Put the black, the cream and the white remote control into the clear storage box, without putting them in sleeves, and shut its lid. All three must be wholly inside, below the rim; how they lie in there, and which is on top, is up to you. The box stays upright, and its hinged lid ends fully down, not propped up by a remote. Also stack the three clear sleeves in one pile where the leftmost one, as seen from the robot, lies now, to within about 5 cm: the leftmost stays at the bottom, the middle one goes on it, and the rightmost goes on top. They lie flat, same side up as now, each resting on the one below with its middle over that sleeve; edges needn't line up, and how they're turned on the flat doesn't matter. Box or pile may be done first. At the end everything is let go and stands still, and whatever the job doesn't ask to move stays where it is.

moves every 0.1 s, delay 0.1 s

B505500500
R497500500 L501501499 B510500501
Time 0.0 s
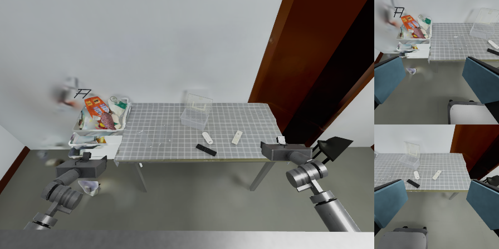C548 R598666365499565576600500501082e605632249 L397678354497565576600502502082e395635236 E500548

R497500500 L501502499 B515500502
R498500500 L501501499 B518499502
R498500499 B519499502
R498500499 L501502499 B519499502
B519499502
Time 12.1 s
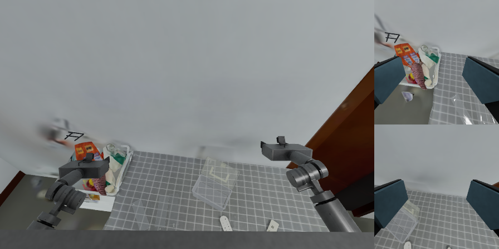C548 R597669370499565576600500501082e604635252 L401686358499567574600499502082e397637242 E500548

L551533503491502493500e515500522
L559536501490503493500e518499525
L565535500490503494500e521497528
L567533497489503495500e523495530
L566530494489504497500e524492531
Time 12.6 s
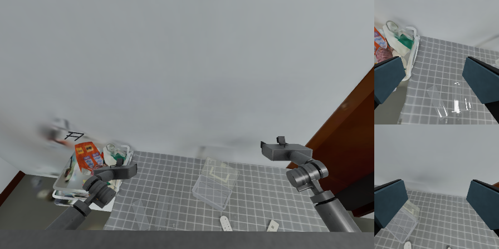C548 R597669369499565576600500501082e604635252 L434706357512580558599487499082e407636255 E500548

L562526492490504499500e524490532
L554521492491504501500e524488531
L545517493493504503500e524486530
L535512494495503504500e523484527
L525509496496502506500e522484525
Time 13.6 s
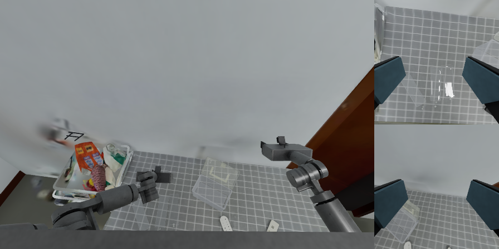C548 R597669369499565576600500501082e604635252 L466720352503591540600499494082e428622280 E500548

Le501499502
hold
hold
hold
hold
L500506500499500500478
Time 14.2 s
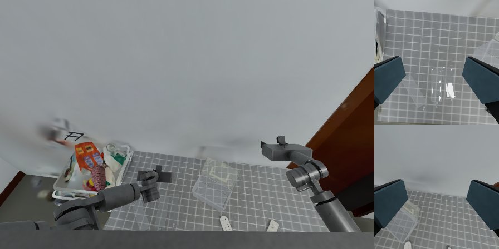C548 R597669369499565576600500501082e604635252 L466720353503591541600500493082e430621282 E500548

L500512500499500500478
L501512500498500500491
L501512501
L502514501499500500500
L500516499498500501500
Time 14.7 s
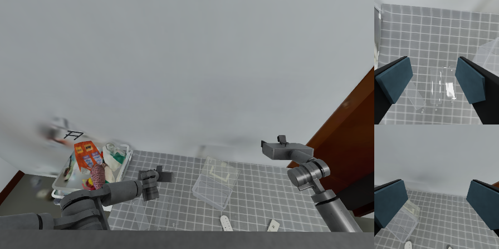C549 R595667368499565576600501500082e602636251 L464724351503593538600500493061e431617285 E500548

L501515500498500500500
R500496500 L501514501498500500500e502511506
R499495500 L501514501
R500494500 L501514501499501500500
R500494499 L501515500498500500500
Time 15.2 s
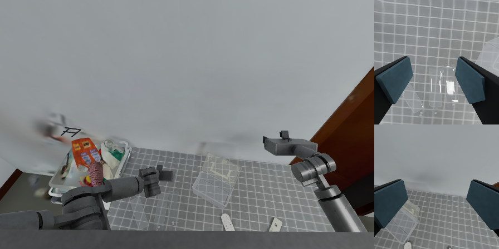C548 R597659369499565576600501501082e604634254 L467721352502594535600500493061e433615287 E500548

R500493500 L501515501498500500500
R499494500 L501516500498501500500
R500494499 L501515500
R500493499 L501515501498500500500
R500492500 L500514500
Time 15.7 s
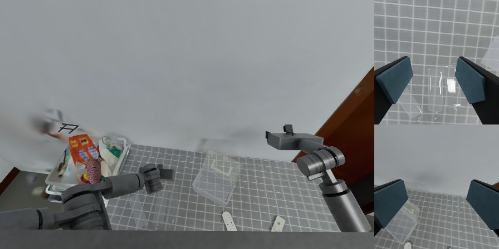C548 R595651368499565576600501500082e603634257 L466721352503595531600500492061e432615289 E500548

R500493500 L501512501499500500500
R500493499 L501511500
R500493499 L501511501499500500500
R500493499 L500510500
R500494500 L500509501499500500500
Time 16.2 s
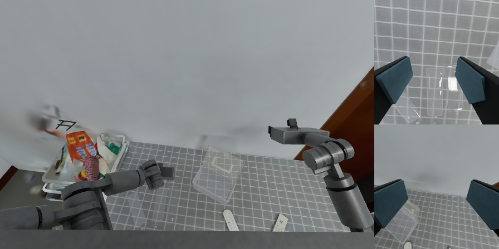C548 R598643370498565576600501502082e608633263 L469719351503596529600499494061e436613289 E500548

R500494499e500507511 L500507501e501508504
R500495500 L501507501499500501500
R500495500 L500506500
R500496500 L500506500
R500496499 L499505500499500500500
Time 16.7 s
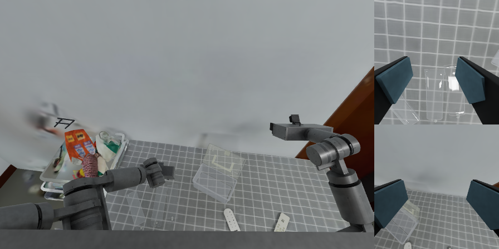C548 R594636370499565576600501500082e602629267 L464716354502596527600500492061e431609294 E500548

R500496499 L500505501e499508501
R500497500 L500505501
R500498500 L500504500
R500498500 L500504500
R500498500 L500504500499501500500
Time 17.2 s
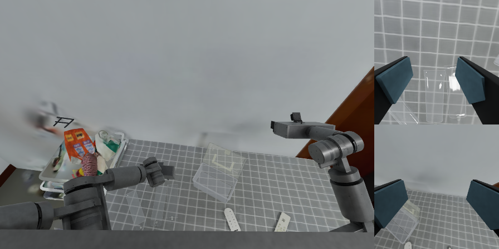C548 R596634369499565576600501501082e605629266 L467717352502596526600500493061e434609292 E500548

L500504500
L500502501e498508499
L500503500
L500503500e498509499
L500503501499500501500e498509499
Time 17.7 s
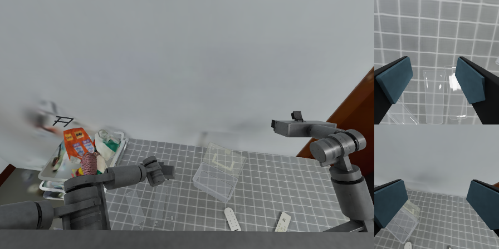C548 R599632370498565576600501501082e609628269 L471715353502596526600500492061e438608293 E500548

L501504500
L500504500
R500498499 L500503500
R500498499 L500503500
Le499505500
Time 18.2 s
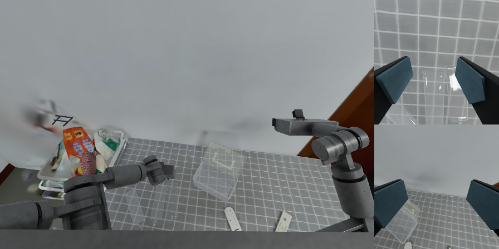C548 R599630370499565576600501500082e607628270 L470715353502597525600500491061e437608294 E500548

Le498506499
hold
hold
hold
hold
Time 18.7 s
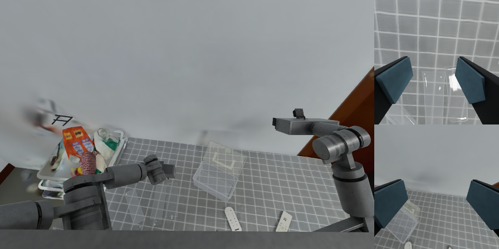C548 R599629369499565576600501500082e607628271 L470714353502597525600500492061e436608294 E500548

hold
L500506500498500500460
L499512499497500500460
L499515500497499500476
L499515499497499500493
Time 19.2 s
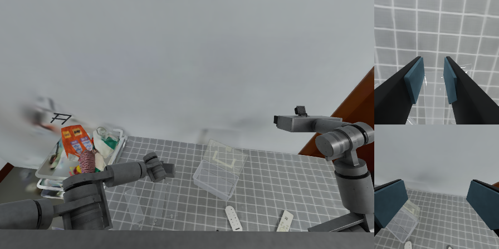C548 R598627369498565576600501501082e607628274 L469715351501598521600500493024e436609293 E500548

R500497501 L500515500497500500500
R500494500 L500515500
R500493499 L500510500e498517499
R500492499 L500509500e498516498
R500492499 L500512500
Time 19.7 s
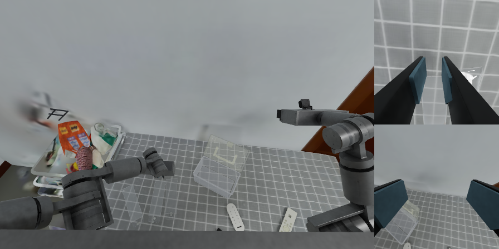C549 R599624370498565576600501502082e608628279 L469717351501598519600500493021e437612294 E500548

R500494500 L500513500
R500495500 L500510500
R500495500 L500507498
R500494499 L499504497
R500496499 L499503492e484524491
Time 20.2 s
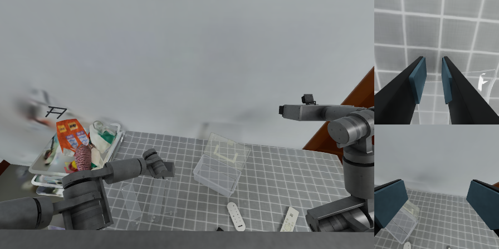C548 R598615372498565576600500502082e608622284 L469714352502598518600500493021e434610294 E500548

R500498500 L499501487e477532486
L498503485
L499502487
L499502487
L499501486
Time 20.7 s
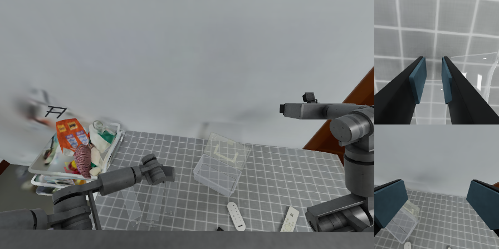C548 R598614372498565576600500502082e608621285 L469713345502598519600499493021e427619289 E500548

L499501486
L499501487
L499501487e498514486
L498501486e499514484
L499502485
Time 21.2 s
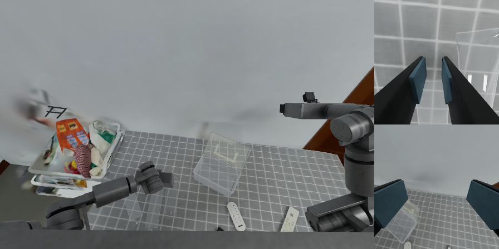C548 R598613372498565576600500502082e608621286 L468713338501598518600500494021e423625282 E500548

L499501487
L499501488
L499501487
L499501486
L499501487
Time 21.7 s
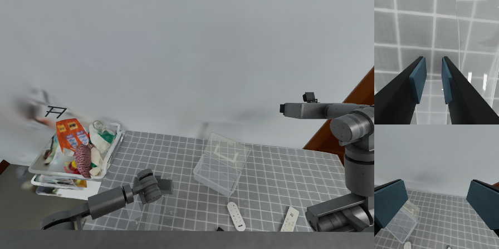C548 R598613372498565576600500502082e608621286 L468713331502598519600499493021e420629276 E500548

L499489495e502507492
L500477502e503503497
L500470484499499500540
L498467464499500500540
L500483476500500499536
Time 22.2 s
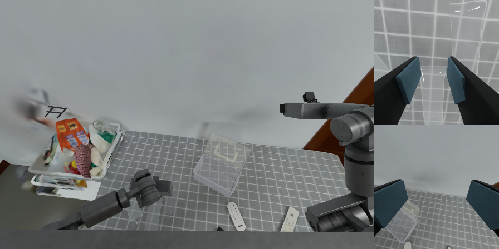C548 R598613372498565576600500502082e608621286 L467700322501598518600500494056e419632271 E500548

L501498495500500499517e501506493
hold
hold
hold
hold
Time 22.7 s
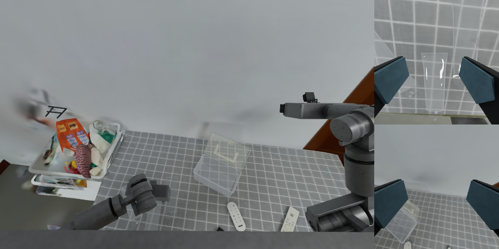C548 R598613372498565576600500502082e608621286 L466700320501598517600500494072e418635264 E500548

L499501491499500501500e501503493
L500503467496501501500e503509476
L500503443493501500500e504513457
L497501432492500500500e504512448
L495499437492499500500e504508452
L496498458494499500500e503504468
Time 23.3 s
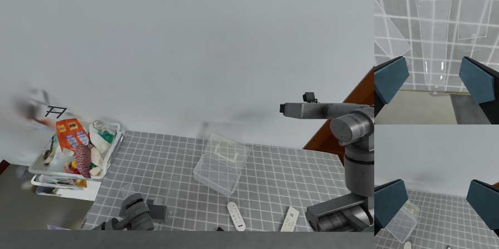C548 R598613372498565576600500502082e608621286 L464700293500600506600501494072e419639250 E500548

L499500484e502501488
L500501497
hold
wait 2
L500506500498500500500
L500512500497500500500
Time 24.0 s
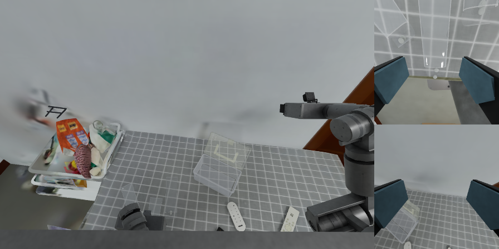C548 R598613372498565576600500502082e608621286 L464701289500600503600501494072e420639244 E500548

L500514501497499500500
L500514500497499500500
L500514500497500500500
L500512500497500501500
L500512501
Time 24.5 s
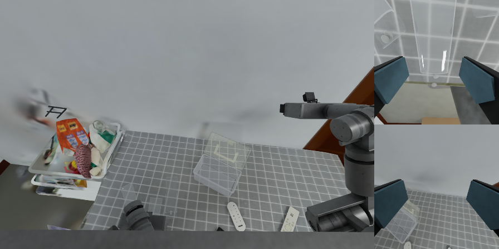C548 R598613372498565576600500502082e608621286 L464708289499600497600501494072e420639246 E500548

L500513501
L500508499
L500506499
L500508500e494501504
L499506500e494501505
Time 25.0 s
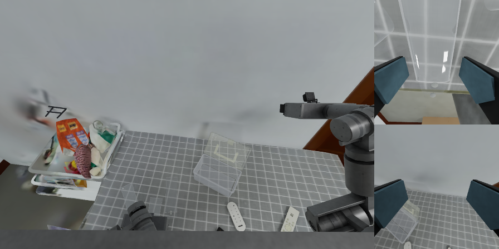C548 R598613372498565576600500502082e608621286 L465713289500600497600500495072e421639247 E500548

L499504501
L500502500500500500472
L500501500500500500472
L500501500500500500487
L500500500500500500492
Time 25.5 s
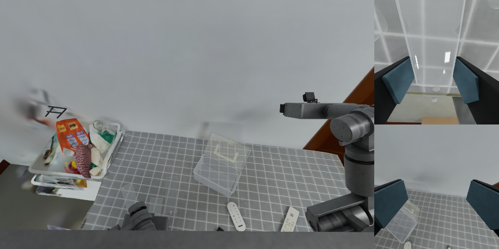C548 R598613372498565576600500502082e608621286 L465714289500600497600500494053e420639248 E500548

L500500500500500500492
L500501500500500500492
L500487500
L500473500
L490473511500492499490
L480476522501484499490
L477476525501482500490
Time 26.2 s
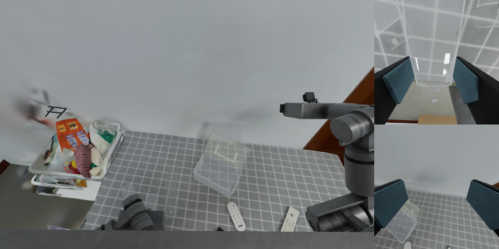C548 R598613372498565576600500502082e608621286 L461702293501600497600500506053e419639249 E500548

L477476524500482500490
L487487514500490500490e491499514
L498498504e490500509
hold
hold
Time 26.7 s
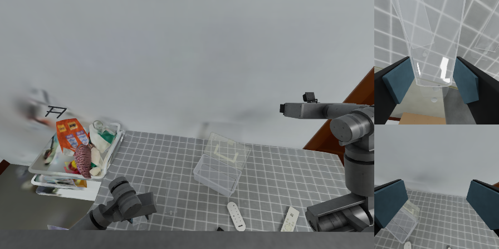C548 R598613372498565576600500502082e608621286 L455696300501600497597500522053e417638253 E500548

hold
L496503503500498500490
L492507507500495500490
L491508508500494500490
L491507507500494500490e486500508
L491507507500494500490e485500510
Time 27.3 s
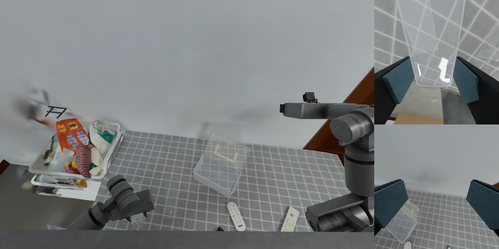C548 R598613372498565576600500502082e608621286 L451699302502600497595500531053e415638254 E500548

L491507508500495500490
L492507508500494500490
L491508508500494500490
L491508507500494500490
L491507507500494500490e490499507
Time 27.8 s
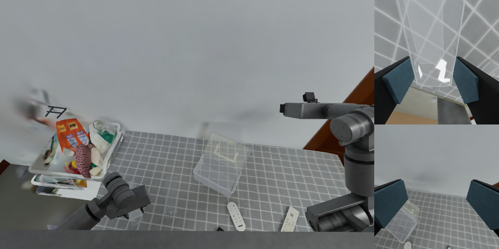C548 R598613372498565576600500502082e608621286 L447703307502600497591499541053e411638257 E500548

L492507508500494500490e489499508
L491507508500495501490
L496508504
L499509501
L499507500
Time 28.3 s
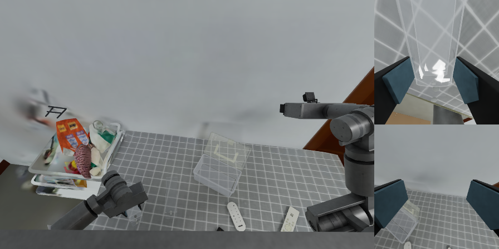C548 R598613372498565576600500502082e608621286 L444707309502600497588500547053e408637259 E500548

L500505500
L500503500500500500514
L500501499500500500514e495500502
L500501500500500500506e495500502
hold
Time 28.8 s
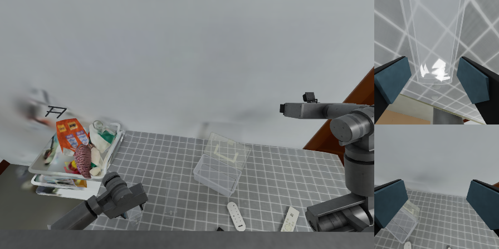C548 R598613372498565576600500502082e608621286 L443708309502600497588500547066e407637259 E500548

hold
hold
L500489500
L500478500
L516475506503508500507
L532473512506516501507
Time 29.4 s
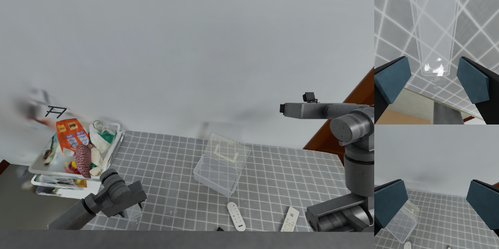C548 R598613372498565576600500502082e608621286 L445701310501600498590500543071e408637261 E500548

L521484508504509501500
L506497502
hold
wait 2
L504502502501501500500e503500502
L517504506501504500500e511498506
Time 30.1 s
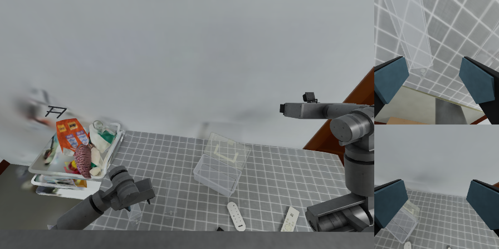C548 R598613372498565576600500502082e608621286 L452697313500600503594499535072e414635265 E500548

L531506511502508500500e523494511
L542507516504511501500e530491514
L547506516505512501500e534488516
L547502516505512501500e535486515
L542500515505512502500e532485513
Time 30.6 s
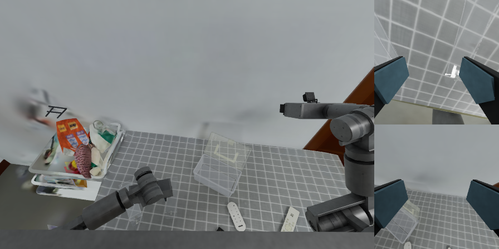C548 R598613372498565576600500502082e608621286 L473700320499600510599499516072e425631270 E500548

L533498512504510501500e525487510
L519498507503506501500e515492506
L507499503e505497502
hold
hold
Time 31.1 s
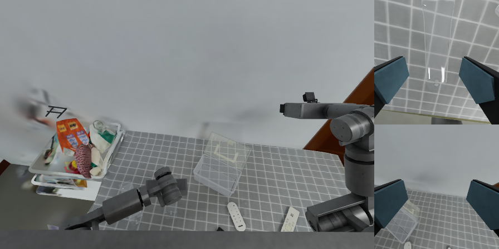C548 R598613372498565576600500502082e608621286 L482700324499599514600500505072e434626274 E500548

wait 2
L501507500498500500500
L502512501497500500500
L502513502497501500500
L502513501497501500500
L501513501497500500500
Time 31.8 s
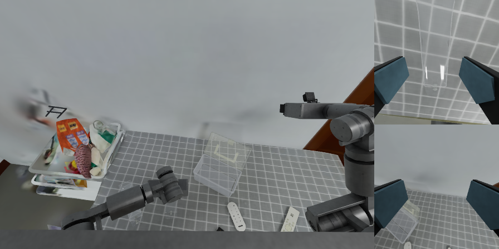C548 R598613372498565576600500502082e608621286 L483705324499600510600500504072e436624277 E500548

L501512502497500500500
L500512502
L499513502
L499508500
L499505501
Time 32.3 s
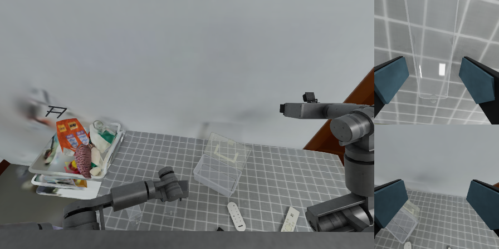C548 R596610369499565576600500501082e605618283 L481708323499600507600500503072e434617281 E500548

L500507500
L500506500
L500504500
L500502501501500500472
L500501500500500500472
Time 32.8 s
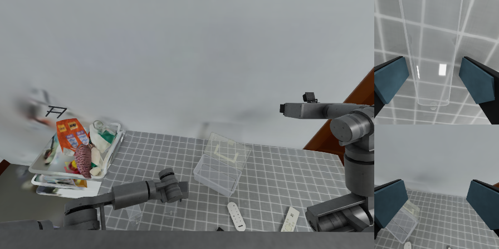C548 R596610369499565576600500501082e605618283 L482710323500600507600500503058e434616282 E500548

L500500500500500500487
L499500500500500500492
L500501500500500500492
L500501500500500500492
L500489500
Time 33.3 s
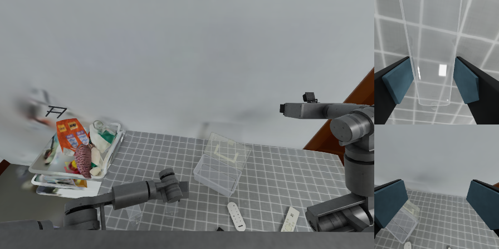C548 R596610369499565576600500501082e605618283 L482710323500600507600500503053e434616282 E500548

L500478500
L501475500e495509491
L500475501e498508490
L485477497500495499490
L471476497500492499490
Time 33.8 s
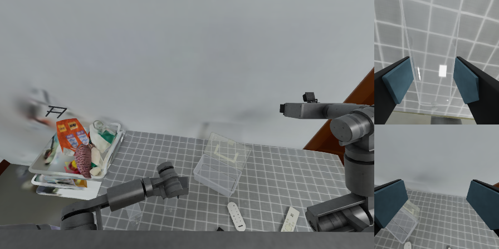C548 R596610369499565576600500501082e605618283 L480696323501600508600499506053e429620280 E500548

L465479496500491500490
L467478497500490500490
L481488498500495500490
L496498500
hold
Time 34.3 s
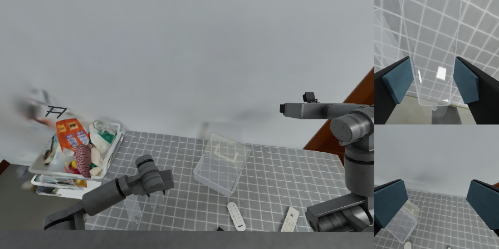C548 R596610369499565576600500501082e605618283 L467688322499600508598500518053e419625277 E500548

hold
hold
L492503498499497500490e495503497
L470508496499491499490e479510489
L446511494499485499490e463516481
L433510492499482501490e456515476
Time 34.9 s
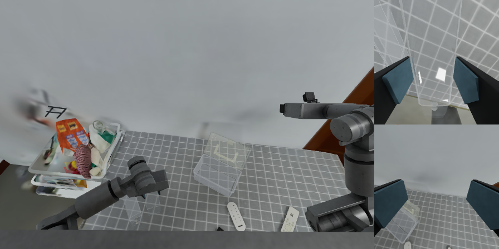C548 R596610369499565576600500501082e605618283 L458690321500600507596498527053e414627274 E500548

L436507491500483502490e459511477
L457503494501489501490e472507483
L483501497501497500490e489503492
L496501499
hold
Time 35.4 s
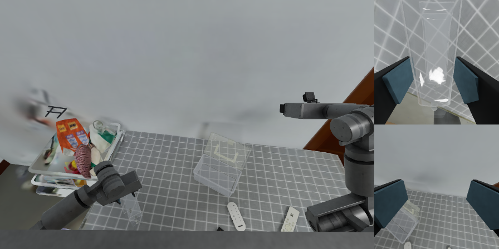C548 R596610369499565576600500501082e605618283 L435692318497600507589500546053e398632265 E500548

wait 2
L502506499
L504511497
L504513496
L503513496
L502511498
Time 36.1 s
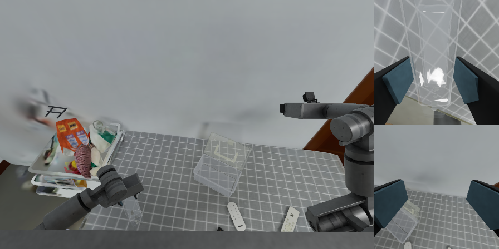C548 R596610369499565576600500501082e605618283 L436697317497600507589500546053e399632264 E500548

L501510499
L500508500
L499506500
L500503500500499500514
L500501499500499500514
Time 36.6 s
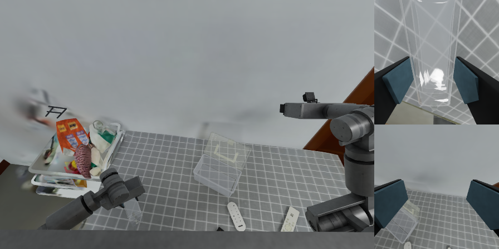C548 R596610369499565576600500501082e605618283 L437701317497600507589500546060e399633263 E500548

L500500500500500500506
hold
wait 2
L500490500
L500479500
L501472507500500500516
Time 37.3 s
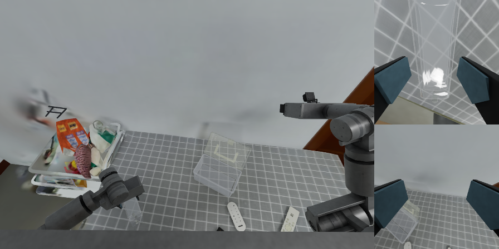C548 R596610369499565576600500501082e605618283 L436696316496600507588500547066e400632265 E500548

L502470514500500500516
L503469517500500500504
L502469518
L502482511
L501496503
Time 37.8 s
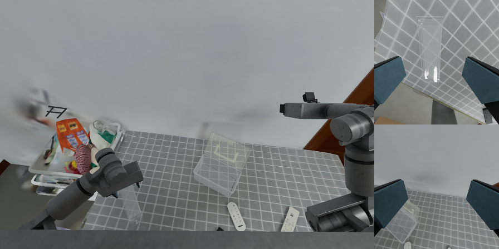C548 R596610369499565576600500501082e605618283 L437682323496600506588501547081e402629272 E500548

hold
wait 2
R496504499499499499500e500501499
R486515495497496497500e500503496
R474529489494492495500e501506491
R463544481490489493500e501508488
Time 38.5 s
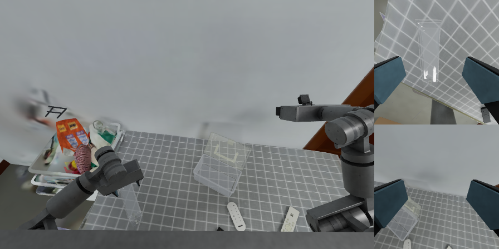C548 R589616367497568573600497508082e605619280 L438681323496600507588500547081e403629273 E500548

R455557472487486491500e501510484
R451568460485484490500e500512481
R449576447483482490500e500513478
R450581433481481490500e500513476
R456582421480481489500e499512475
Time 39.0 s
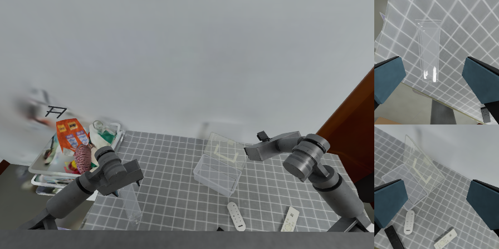C548 R564649346491586551592487538082e605624271 L438681323496600507588500547081e403629273 E500548

R463578411480481490500e498512474
R471570406480482491500e498511473
R479560406481483492500e498509475
R486549412484485493500e499508477
R493537424487488494500e499506480
